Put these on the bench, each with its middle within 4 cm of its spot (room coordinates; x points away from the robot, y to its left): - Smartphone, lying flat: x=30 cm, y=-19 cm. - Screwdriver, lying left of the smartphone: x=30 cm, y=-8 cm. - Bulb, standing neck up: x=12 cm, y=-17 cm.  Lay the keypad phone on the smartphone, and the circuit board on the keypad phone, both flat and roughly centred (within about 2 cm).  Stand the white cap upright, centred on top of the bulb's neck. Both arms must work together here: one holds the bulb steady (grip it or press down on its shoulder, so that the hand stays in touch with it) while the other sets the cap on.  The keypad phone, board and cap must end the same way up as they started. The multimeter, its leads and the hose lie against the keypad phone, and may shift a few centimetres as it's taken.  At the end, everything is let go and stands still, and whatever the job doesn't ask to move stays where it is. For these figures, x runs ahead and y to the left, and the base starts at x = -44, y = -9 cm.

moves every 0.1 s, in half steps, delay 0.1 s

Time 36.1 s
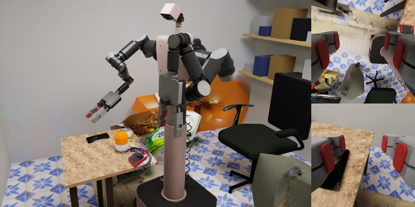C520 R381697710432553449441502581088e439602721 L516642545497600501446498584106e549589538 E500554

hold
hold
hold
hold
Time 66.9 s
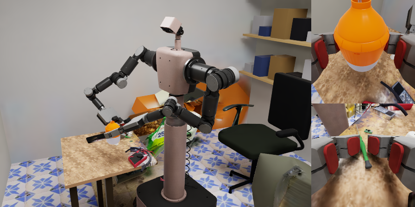C520 R448723692566554448437501422013e426632754 L432685627419547534541503591073e570661599 E500554

hold
R502500501
R503500499
hold
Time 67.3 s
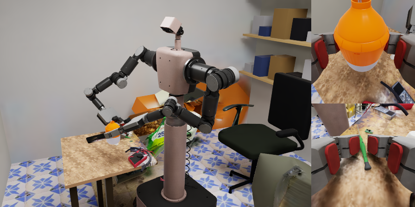C520 R448723692566554448437502422015e426632754 L432685627419547534541503591073e570661599 E500554

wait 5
R500498500
R500496500
R500496500
R500484500
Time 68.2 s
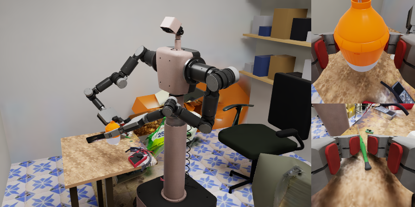C520 R448724692566553448437503422014e426631753 L432685627419547534541503591073e570661599 E500554

R500470500
R497456501498500499500
R498468499
R500460496e459402463
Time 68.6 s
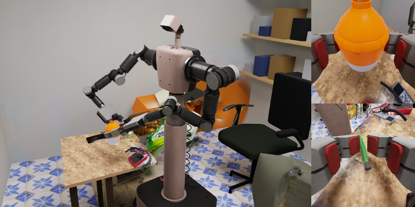C520 R449718693567553448437503422014e424624751 L432684627419547534541503591073e571659599 E500554

R502456497e471420475
R496466502
R498482499
R498494499
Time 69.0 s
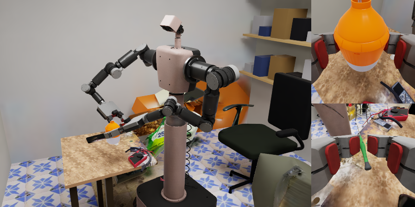C520 R449711693567553448437503422014e418612746 L432684627419547534541503591073e571659599 E500554

Re498488503
hold
R497500493 Le501494498
Le503488499
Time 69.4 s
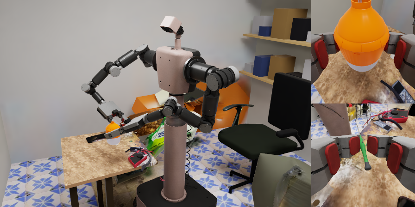C520 R449711692567553448437502422014e418610746 L432685627419547534541503591073e571660599 E500554

Re499490497
Re498490496
Le501492498
Le504484498
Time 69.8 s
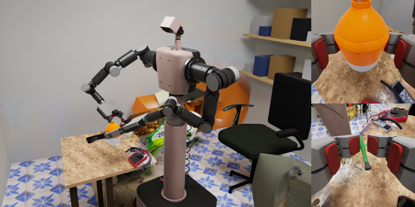C520 R449711692567553448437502422014e418610746 L432685627419547534541503591073e571660599 E500554

R502496501e499490497
Re498490496
hold
hold
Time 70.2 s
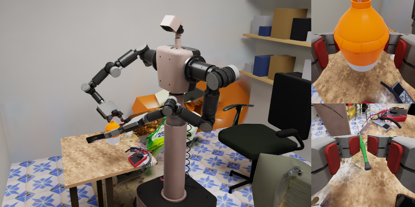C520 R448711692567553448437502422014e418610746 L432684627419547534541503591073e571659599 E500554

hold
R496500491499506502500e497490501
R482498465492518502500e496488507
R457494433485534502500e496492518
R434496417485548502500e493490526
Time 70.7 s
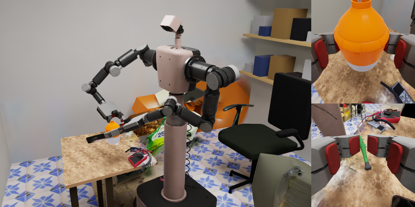C520 R446711687561551439430498428014e418609747 L432684627419547534540503591073e571659599 E500554

R411494412486560503500e492486532
R392496420489566503500e492484535
R386502441496568500500e494488539
R395512465502566497500e496486540
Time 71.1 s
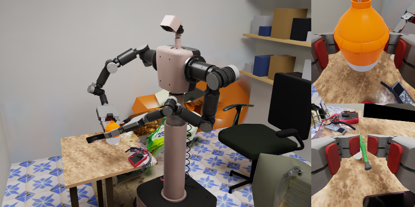C520 R426711669527546415406491466014e416607754 L432684627419547534540503591073e571659599 E500554

R416516483505560492500e497488538
R444520498508550486500e499490532
R469518504511538486500e499488528
R490512505507526488500e499490521
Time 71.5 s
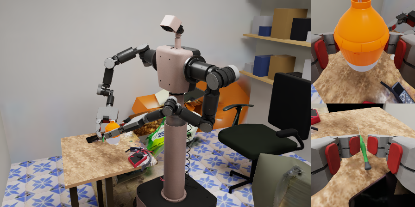C520 R411716666494550414400498506014e416605761 L432684627419547534540503591073e571659599 E500554

R497504501503514492500e500496512
R500500500502504497500e500496504
hold
hold
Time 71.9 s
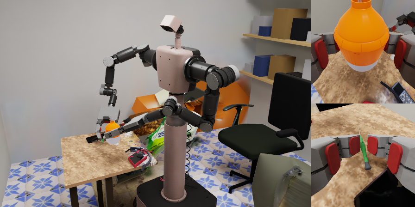C520 R410717666488553416401502515014e416604763 L432684627419547534540503591073e571659599 E500554

hold
hold
R496510495
R493522493
R496518495
